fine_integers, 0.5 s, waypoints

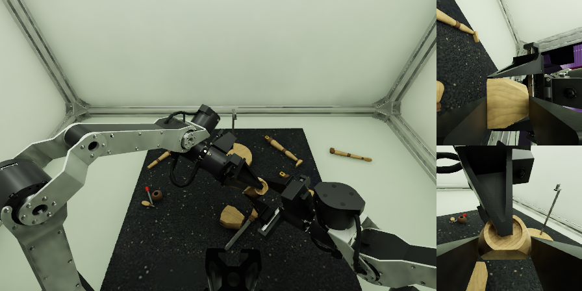R 245 -61 151, 68 68 -28, 73 -66 15, 51. L 244 -56 163, -33 -85 -42, -42 -27 87, 41. Camera -44 9 591, 70 4 -71, 3 -100 -3
24544,-6080,15077,-19995,-10205,-16064,5099,24399,-5624,16325,18910,-6584,-461,4053

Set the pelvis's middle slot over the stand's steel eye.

24542,-6082,15078,-20024,-10219,-16030,4172,24387,-5629,16323,18912,-6586,-458,5952
